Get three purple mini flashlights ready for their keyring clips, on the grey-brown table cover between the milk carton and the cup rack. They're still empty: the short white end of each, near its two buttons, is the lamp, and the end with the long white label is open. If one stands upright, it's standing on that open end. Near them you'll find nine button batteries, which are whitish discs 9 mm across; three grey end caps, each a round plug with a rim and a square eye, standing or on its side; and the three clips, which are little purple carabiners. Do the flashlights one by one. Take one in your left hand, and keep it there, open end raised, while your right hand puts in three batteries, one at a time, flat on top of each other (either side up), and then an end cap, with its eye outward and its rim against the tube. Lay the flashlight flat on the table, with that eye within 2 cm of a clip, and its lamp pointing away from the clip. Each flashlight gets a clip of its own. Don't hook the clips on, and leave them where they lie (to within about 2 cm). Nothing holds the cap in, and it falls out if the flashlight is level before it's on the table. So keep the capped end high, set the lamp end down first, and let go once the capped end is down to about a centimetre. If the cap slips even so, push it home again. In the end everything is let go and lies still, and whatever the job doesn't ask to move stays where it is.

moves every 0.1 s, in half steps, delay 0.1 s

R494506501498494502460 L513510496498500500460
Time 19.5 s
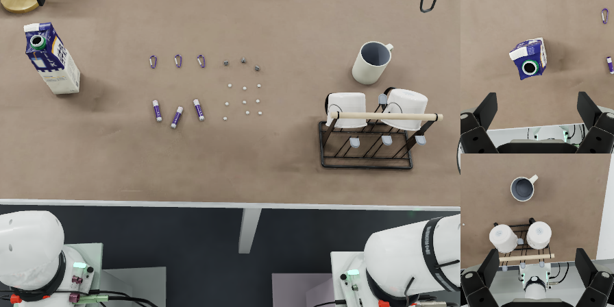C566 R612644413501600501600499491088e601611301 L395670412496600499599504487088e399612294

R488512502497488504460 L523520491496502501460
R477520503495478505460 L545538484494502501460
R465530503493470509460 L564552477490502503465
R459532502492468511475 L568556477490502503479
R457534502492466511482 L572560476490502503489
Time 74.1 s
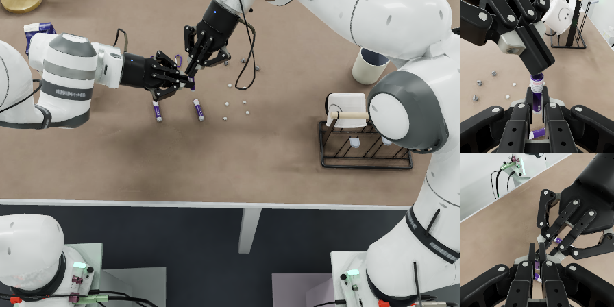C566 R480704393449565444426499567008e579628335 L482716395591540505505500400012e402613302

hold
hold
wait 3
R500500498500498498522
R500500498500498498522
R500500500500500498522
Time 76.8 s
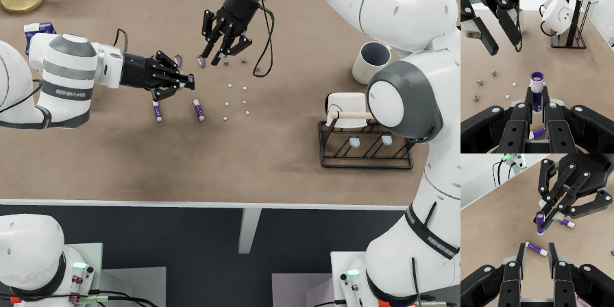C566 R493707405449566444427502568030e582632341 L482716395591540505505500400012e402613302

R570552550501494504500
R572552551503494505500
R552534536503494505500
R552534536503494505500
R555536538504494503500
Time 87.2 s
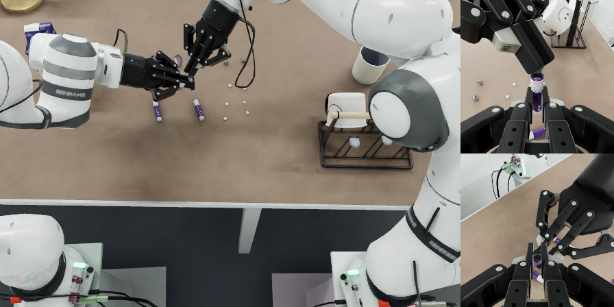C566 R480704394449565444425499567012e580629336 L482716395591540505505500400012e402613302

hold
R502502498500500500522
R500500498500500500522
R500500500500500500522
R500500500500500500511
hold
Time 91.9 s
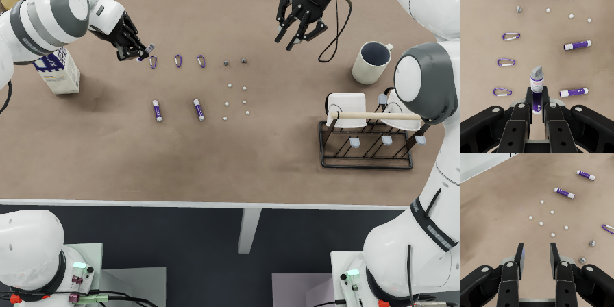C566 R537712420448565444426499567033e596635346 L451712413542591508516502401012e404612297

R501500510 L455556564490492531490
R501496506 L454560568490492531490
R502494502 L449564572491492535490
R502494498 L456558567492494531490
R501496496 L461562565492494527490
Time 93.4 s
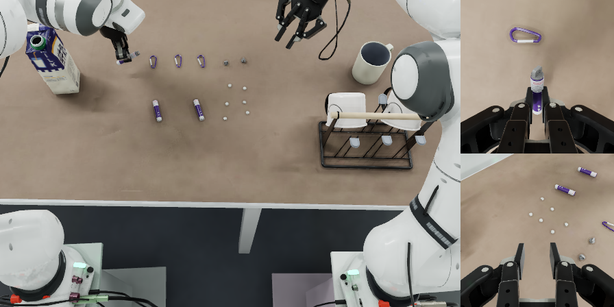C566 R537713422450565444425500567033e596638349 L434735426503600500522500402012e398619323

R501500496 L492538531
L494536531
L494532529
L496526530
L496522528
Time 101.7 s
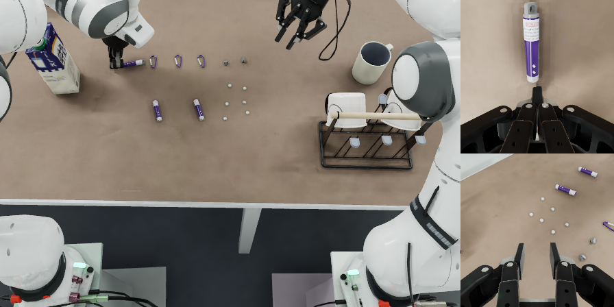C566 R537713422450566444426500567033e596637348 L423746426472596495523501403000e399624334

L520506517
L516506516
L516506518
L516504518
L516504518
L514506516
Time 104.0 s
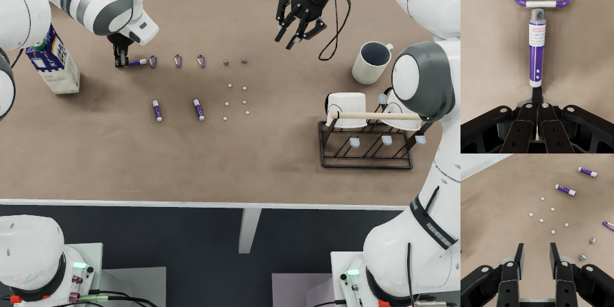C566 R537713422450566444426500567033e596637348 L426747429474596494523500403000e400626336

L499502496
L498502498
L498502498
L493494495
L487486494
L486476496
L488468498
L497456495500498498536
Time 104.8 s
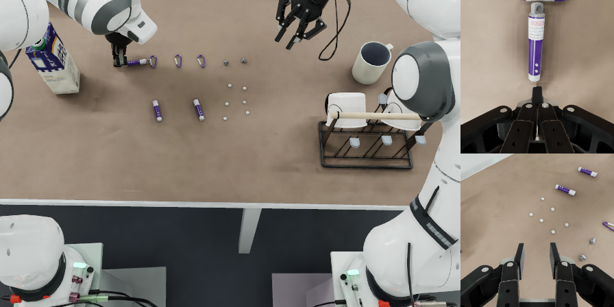C566 R537713422450566444426500567033e596637348 L424745428474596494524500403000e399625335

L503448492500494498536
L515454482501480496535
L522462475501470494523
L529476470501458494511
L531486466501450496500
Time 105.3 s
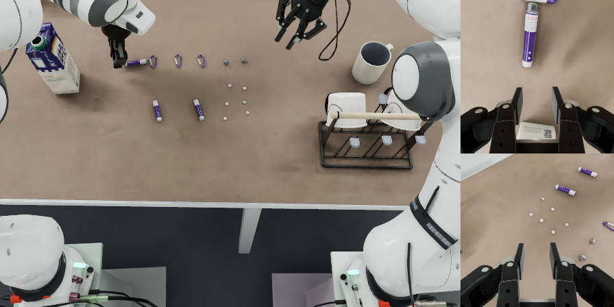C566 R537713422450566444426500567033e596637348 L427737425477597491535499406036e400622330

L533492464501448496500
L534494462499446496500
L534492460498446498500
L534490460498446500500
L536488461498446500500
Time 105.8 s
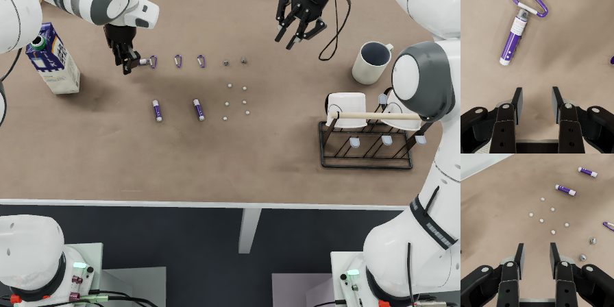C566 R537713422450566444426500567033e596637348 L433735418485597483564496423036e400621328

L536488461498446500500
L536488461496446501500
L534488460495446503500
L534488460495446503500
L536488461493446503500
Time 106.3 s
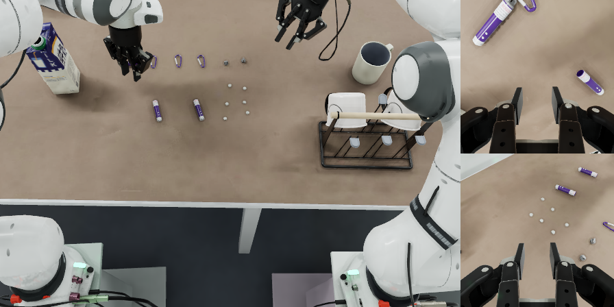C566 R537713422450566444426500567033e596637348 L440733410493597476587493450036e401620325

L534488460493446505500
L534488460491446505500
L534488462491446505500
L534488462491446507500
L534490462489448507500
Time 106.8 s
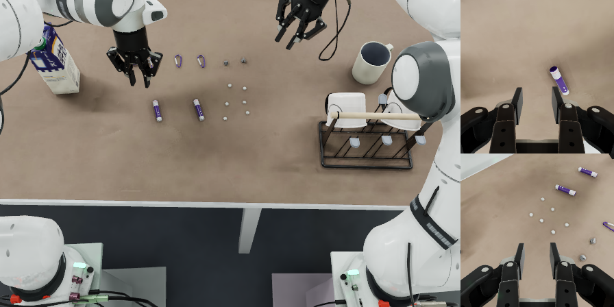C566 R537713422450566444426500567033e596637348 L447731402502595469598493484036e402619323

L534490460489448509500
L534490460489448509500
L532492462487450508500
L525508469489458509500
L517524476491468507500
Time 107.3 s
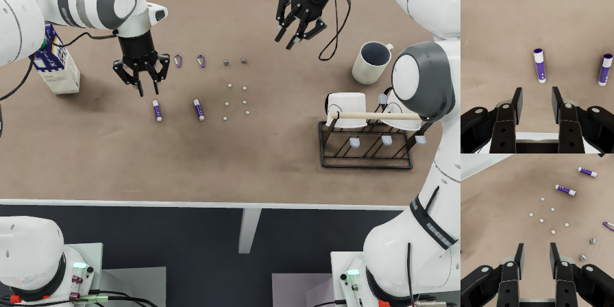C566 R537713422450566444426500567033e596637348 L453730395510592462598497517036e402618320

L512526486495478505500
L509532495499486504500
L507534505502492502500
L509534509
L508534513
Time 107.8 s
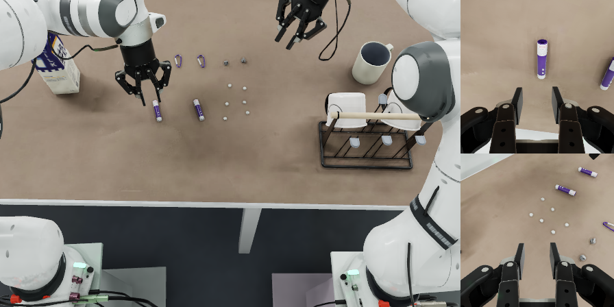C566 R537713422450566444426500567033e596637348 L454733391511591460596501527036e403618320

L510534516
L510536516
L512538516
L512536516
L510530518
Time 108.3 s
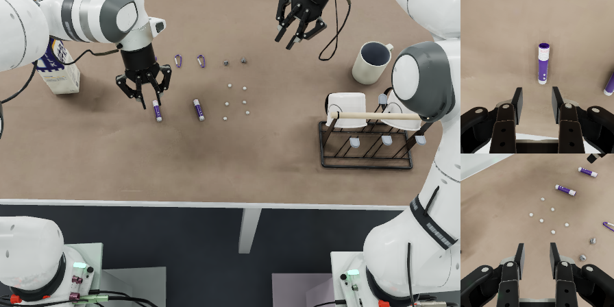C566 R537713422450566444426500567033e596637348 L454736390511591460596500528036e403618321

L510524518
L510520518
L510518518
L508518517
L506516515
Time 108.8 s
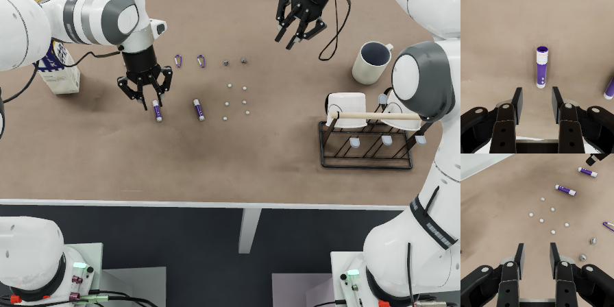C566 R537713422450566444426500567033e596637348 L455738391512591460596500528036e403618322

L504512513
L501506510
L501498508
L499496508
L497494506
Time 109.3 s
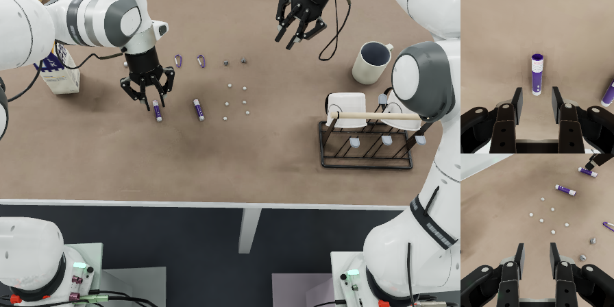C566 R537713422450566444426500567033e596637348 L456740392512591461596500529036e403619324

L496496501
L496498497
L497500495
L497500495
L497500495
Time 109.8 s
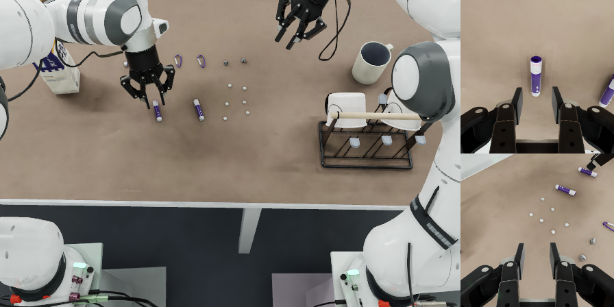C566 R537713422450566444426500567033e596637348 L456740393512592462596500529036e403619324

L497500495
hold
hold
hold
hold
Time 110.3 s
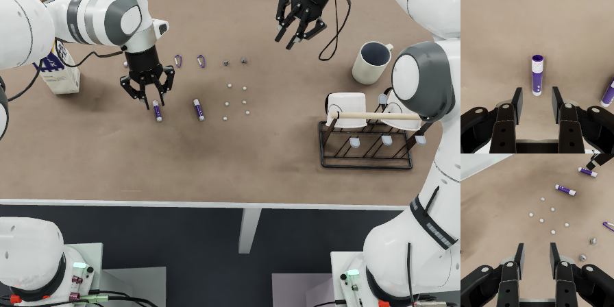C566 R537713422450566444426500567033e596637348 L455740392511591461596500529036e403619324

hold
L500504500
L500510500
L500520500
L500526500
L502528502
L501524504
L503524507
L503524507
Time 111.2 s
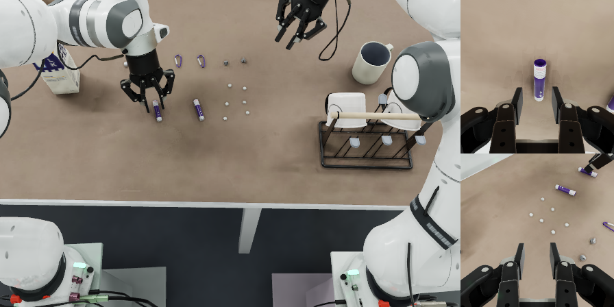C566 R537713422450566444426500567033e596637348 L455743392511591459596501528036e403620326

L503524507
L503526505
L501520504
L501514504
L502510502
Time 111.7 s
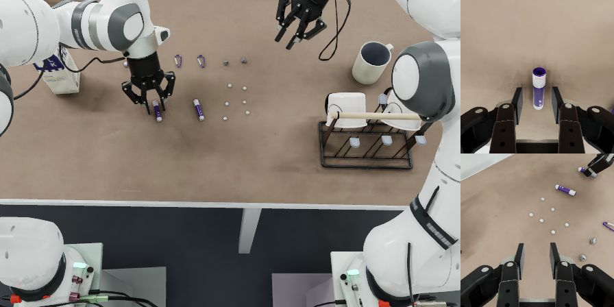C566 R537713422450566444426500567033e596637348 L455746392511590459596501529036e403621328

L502508502
L502506502506500499500
L502506502506500499500
L502506500
hold
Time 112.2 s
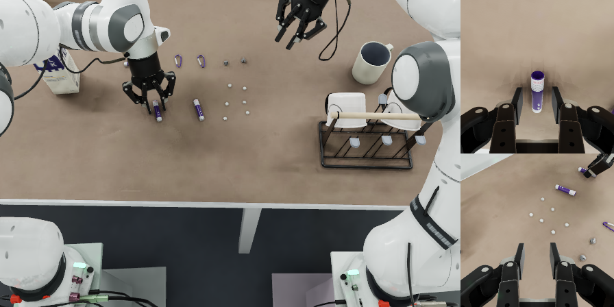C566 R537713422450566444426500567033e596637348 L455747393511591460596501529036e403622328

hold
L498498498
L496498497
L496498497
L496498497
L496498497
L496498497
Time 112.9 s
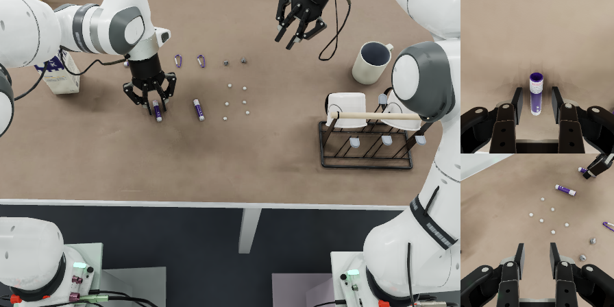C566 R537713422450565444426500567033e596637348 L456748393511591461596500529036e403621328

L498498498
hold
hold
L500498500500500500464
L500498500500500500464
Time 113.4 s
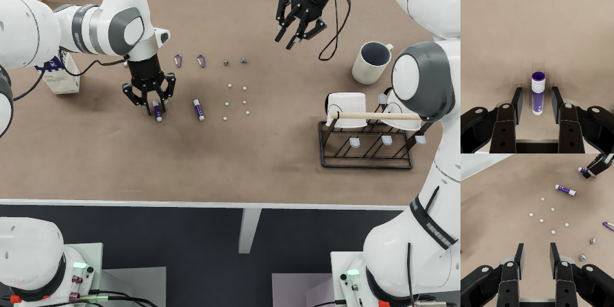C566 R537713422450565444426500567033e596637348 L455748392511592461596500529036e403621328

L500498500500500500465
L500500500498500500480
L500500500498500500488
L502500500498500500488
L502500500498500500488
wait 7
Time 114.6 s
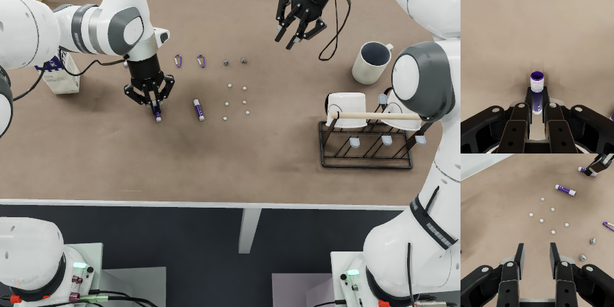C566 R537713422450565444426500567033e596637348 L455747392511591461596501529012e403621327

hold
L504500503
L504500503
L503500505
L503500505
L503500505
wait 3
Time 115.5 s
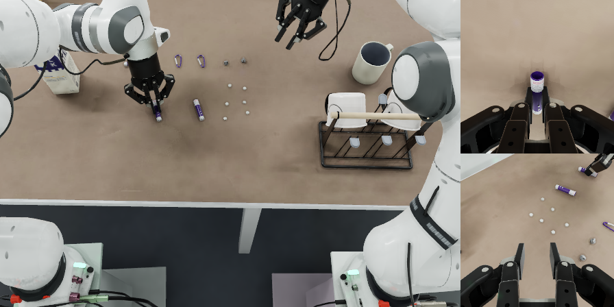C566 R537713422450565444426500567033e596637348 L455747393511591461596500529012e403621328

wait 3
L498488498
L498476498
L502458498503504494490
L504442499506508489490
L507440497509516479490
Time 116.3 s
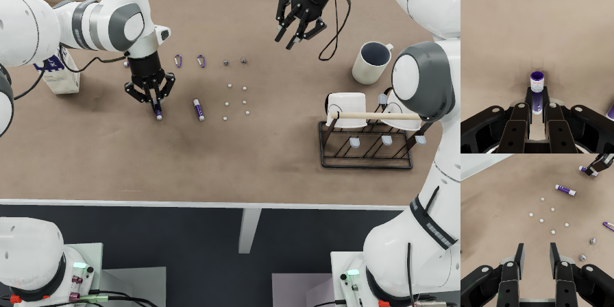C566 R537713422450565444426500567033e596637348 L456745393512591460596500528012e403621328

L509442493512522471490
L507452493515526466490
L504462488517528462490
L502470486519530462490
L502474486522528461490
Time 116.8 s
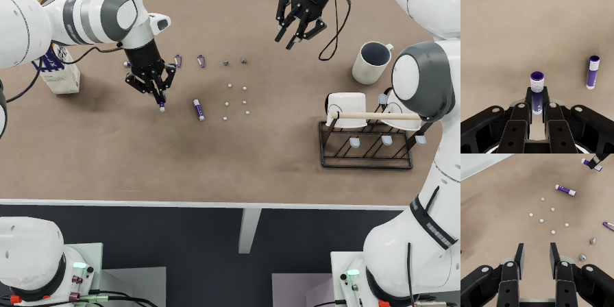C566 R537713422450565444426500567033e596637348 L460737395523590462597479510012e403619323

L506476489525528463490
L506476489529526464490
L506476489531526464490
L504476488531526466490
L502478488533524466490
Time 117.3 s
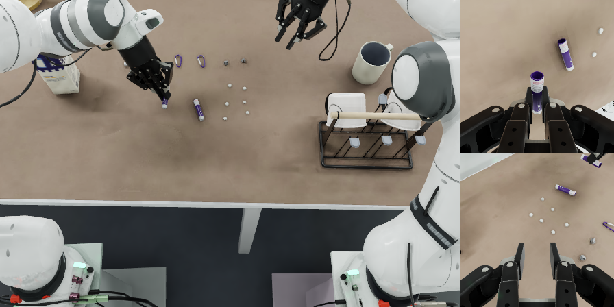C566 R537713422450565444426500567033e596637348 L464733395539586467588454487012e402617318

L501478490535524469490
L501480492537522469490
L501480492537522469490
L499478492538522471490
L499478492538520471490
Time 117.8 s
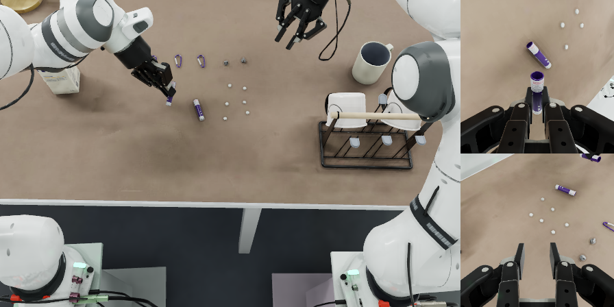C566 R537713422450565444426500567033e596637348 L467728395554580473570440462012e401615313

L497480493540520471490
L495480493542518474490
L495482493542518474490
L495484493544516474490
R489510494 L497486493544514476490
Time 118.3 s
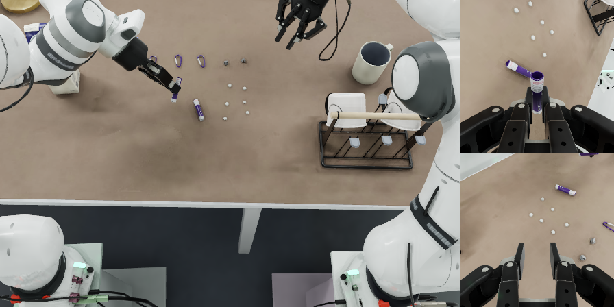C566 R537713422450565444426500567033e596637348 L471724395567572479548438438012e401614309

R477520489 L499490494546514476490
R456538480 L499492494543512480490
R437554473 L497494493539508483490
R428562468 L495494495536506487490
R422564465 L495494495534504489490
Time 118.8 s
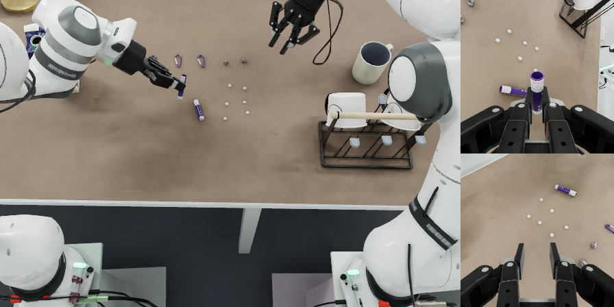C566 R532717419451566443425501566033e594637348 L475721395577562486528448419012e401614307

R422564465 L495496493534504489490
R424564465 L497496493534504489490
R445546476 L491500491525500493490
R450552479 L493498491529500492490
R454558485 L497496492534502491490
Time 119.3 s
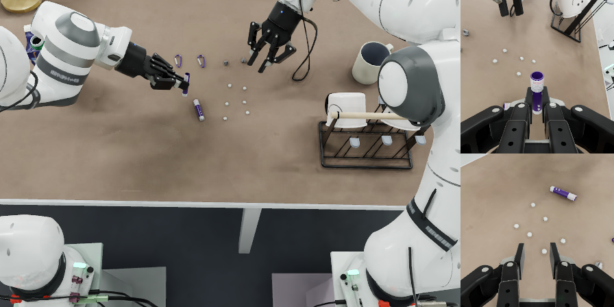C566 R520728413452567443424501565033e589637348 L478719396583556491517460410012e402614307

R457558488499504504500 L495496491531502492490
R463562491499504506500 L495498489533502493490
R473560494499502506500 L495496491534500491490
R480554499499502506500 L495496491534500491490
R484538502501502506500 L490500488523498495490
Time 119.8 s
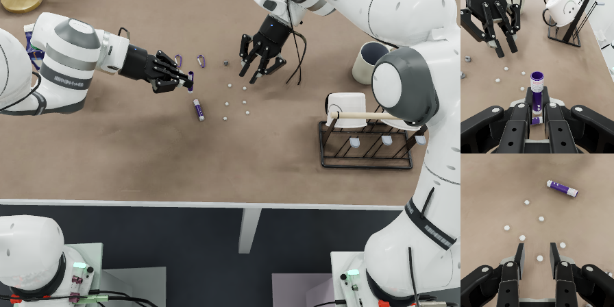C566 R515737411451567443425502566033e588639349 L481718396588548496509477403012e402613306

R486534502501500506500 L490498488523498497490
R486530500503500507500 L491496489523498495490
R486530500503500507500 L493496489525498495490
R488530500503498507500 L492498487523498495490
R488532498503498508500 L490498486521498497490
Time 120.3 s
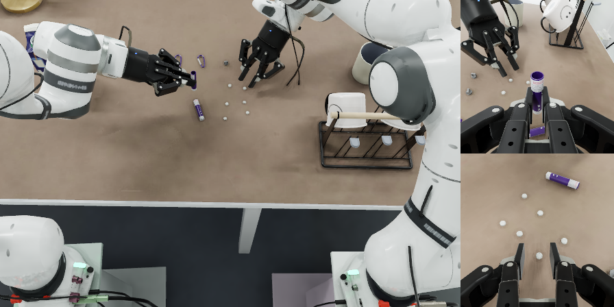C566 R515741411451566443426503567033e587641350 L483717397590543500505490401012e402613306

R490532499503498508500 L488498486519496497490
R490532497503498507500 L488498486515496496490
R490526499503498507500 L486498484510496499490
R490520499503498507500 L484500484506496501490
R490516501503498507500 L484500486506494501490
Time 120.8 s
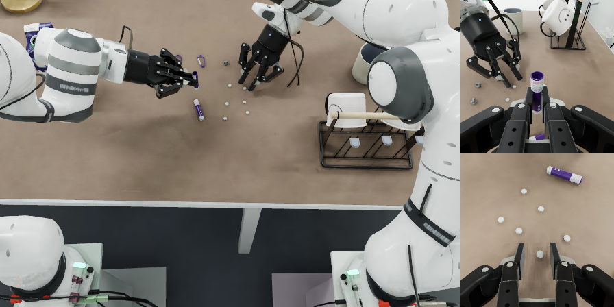C566 R515744411451566443426503567033e587642351 L484716397591540502503498400012e402613306

R490514501503498507500 L484500486504494501490
R490514501503498507500 L484500486504494503490
R490514501503498507500 L484500486
R490512499503498507500 L487498490
R492508499 L493500495
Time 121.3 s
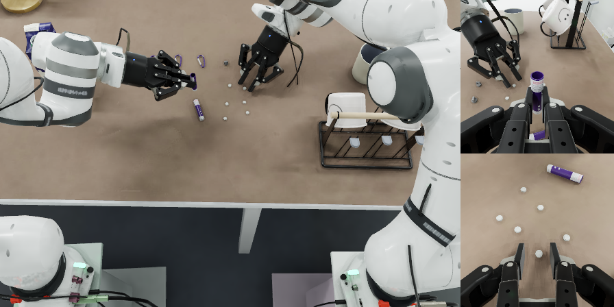C566 R514745411451566444425501567033e587642351 L482716395592540504505499400012e402613304

R496502499
L499504504
L501506506
L503506507
L503504505
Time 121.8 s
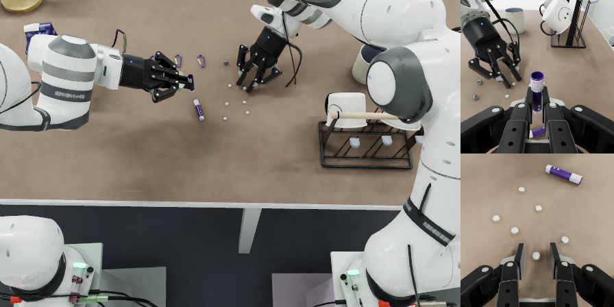C566 R513746411450566444425500566033e587643352 L481716395591541506506500400012e402613301

L505504505
L505504505
L503504505
L503502505
L503502505
R502500500500500500468 L503502505
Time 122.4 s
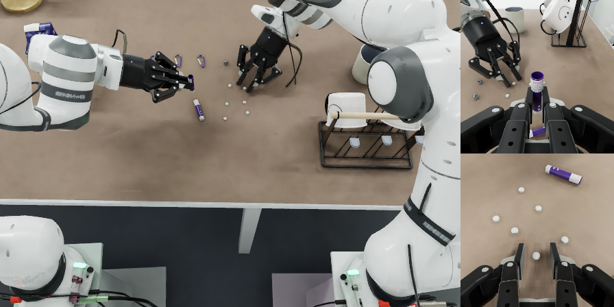C566 R513746411449565444425499567033e587643352 L481716395591541506506501400012e402613301

R502500500500500500468 L503502505
R502500500500500500468 L503502505
R500502500500500500485 L503502505
R500502500500500498493 L501500504
R500502500500500498493
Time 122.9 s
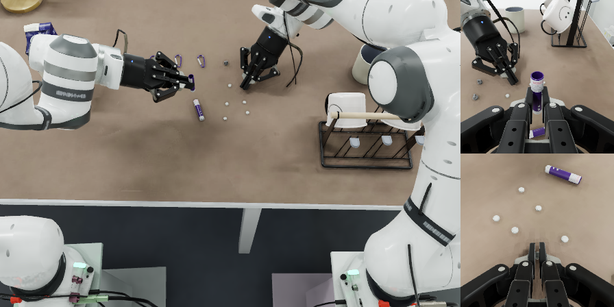C566 R514746411449565444426499567008e587643352 L482716395591541506506500400012e402613302

R500502498500500498493
R500502498
R498488498
R496474497
R485442494
R473410490
R456378484
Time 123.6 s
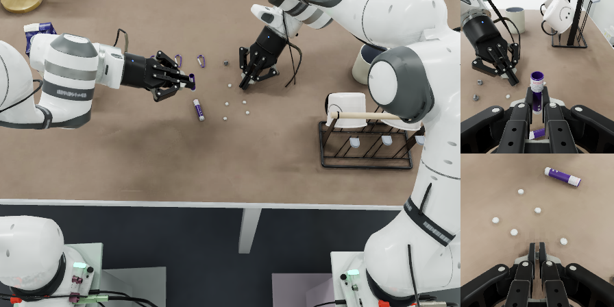C566 R512744411449565444425499566008e587642351 L482716395591541505506500400012e402613303

R445358478
R435352475
R431356472
R431360472
R431364472
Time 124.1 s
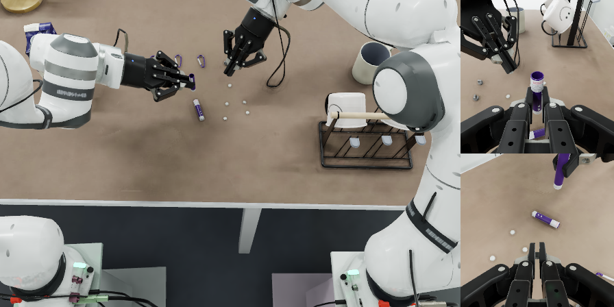C566 R501723407449566445425498566008e585635345 L482716395591541505506500400012e402613303

R431364474
R431364474
R442378468
R453392461
R460428454
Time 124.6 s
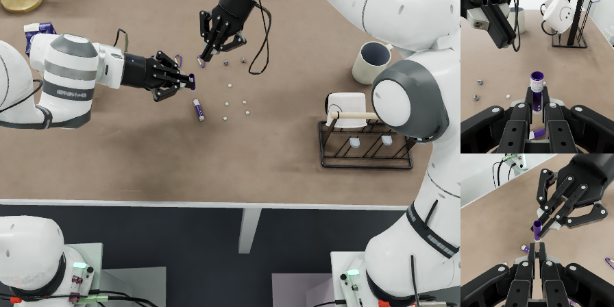C566 R488702403449566445425498566008e582631340 L482716395591541505506500400012e402613303

R463458448
R469486451494502497493
R474504456494504497493
R484504469496504497493
R493506479496504497493
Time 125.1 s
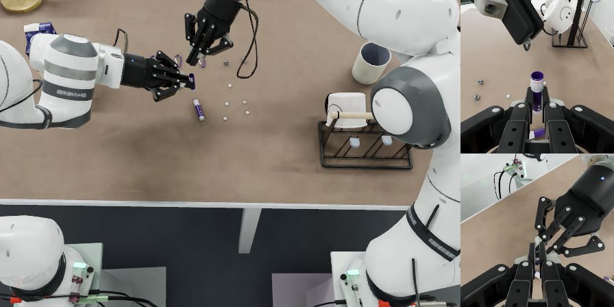C566 R481699396450565443424498565008e581629337 L482716396591541506506500400012e402613303

R498504486
R499500490
R499502492
R499502492
R499502494
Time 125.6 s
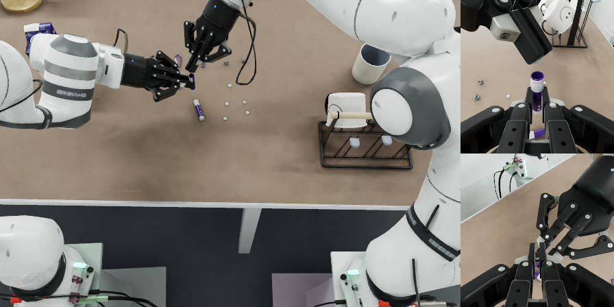C566 R481702394450566443425500566008e580629337 L482716396591541506506500400012e402613303

R499502494
R499502496
R497502495
R497500495
R496496497
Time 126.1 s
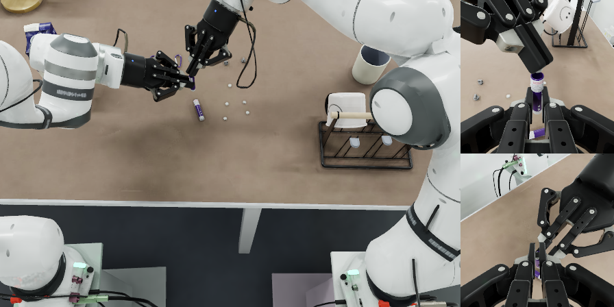C566 R481705394450566443425501566008e580629337 L482716396591541506506500400012e402613303

R496492497
R496490497
R496490497
R496490497
R496490497
R498492498
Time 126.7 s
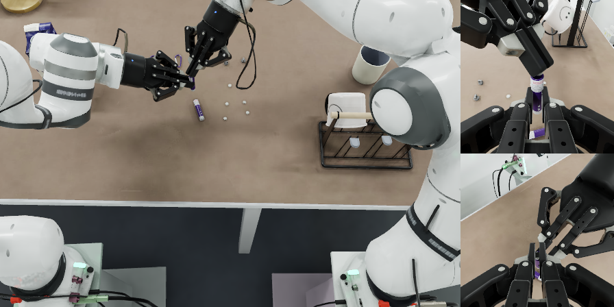C566 R481705394450565443425500566008e580629337 L482716395591541505506500400012e402613302

R500494500
R502494500
R502494500
R502494500
R502494500
